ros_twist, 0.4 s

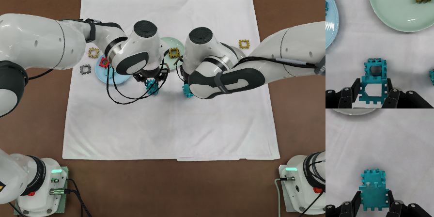R 360 -78 83, -1 0 -100, -87 -48 1, 50. L 379 86 95, 0 0 -100, 3 -100 0, 50. Camera -86 26 1031, 34 1 -94, -1 -100 -2

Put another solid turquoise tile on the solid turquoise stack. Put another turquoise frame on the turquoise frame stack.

right_twist: {linear: {x: 0.000, y: 0.000, z: 0.001}, angular: {x: 0.00, y: 0.00, z: 0.00}}
right_gripper: {position: 0.030}
left_twist: {linear: {x: 0.000, y: 0.000, z: 0.000}, angular: {x: 0.00, y: 0.00, z: 0.00}}
left_gripper: {position: 0.030}
